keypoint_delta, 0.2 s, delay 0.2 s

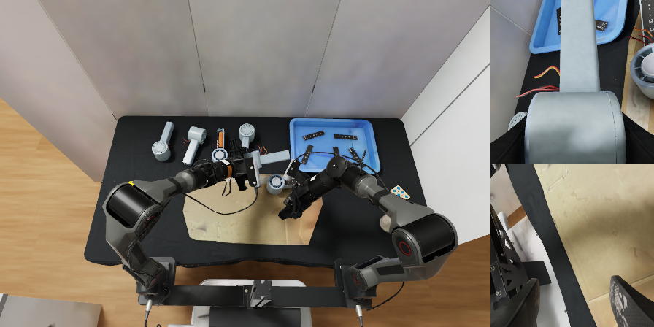R 120 858 291, -58 79 -21, 37 48 80, 52. L 23 867 461, 61 59 53, 18 55 -82, 56. Camera 1013, 0 89 46, 100 0 0

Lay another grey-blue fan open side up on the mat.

R500500500498498497502502504 L489522466494486516523527447
